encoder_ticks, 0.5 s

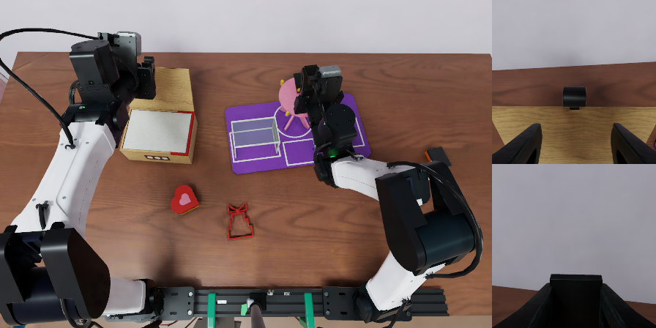R joints 17 112 50 64 9 0, 513 -122 221, 99 14 4, 14 -99 0, 29. L joints 3 95 74 -10 8 5, 500 266 251, 85 -7 -52, -8 -100 -1, 45. Camera 67 36 793, 35 -1 -94, 0 -100 1
2247,3320,2622,2772,2149,2049,29,2087,3131,2885,1939,2136,2099,45

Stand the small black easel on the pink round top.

2253,3347,2606,2790,2150,2051,0,2087,3131,2885,1939,2136,2099,46
